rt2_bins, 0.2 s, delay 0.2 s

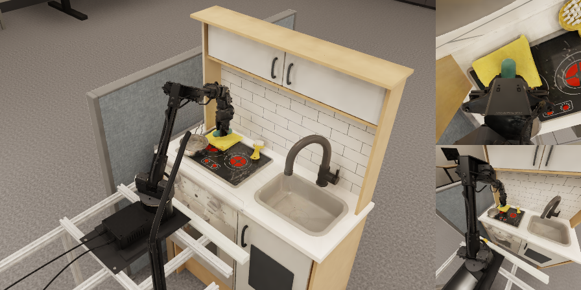R 386 138 34, 1 0 -100, -36 -93 0, 23. Camera -480 -736 887, 56 58 -60, 72 -70 0

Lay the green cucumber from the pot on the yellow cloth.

0 129 129 129 130 127 128 92
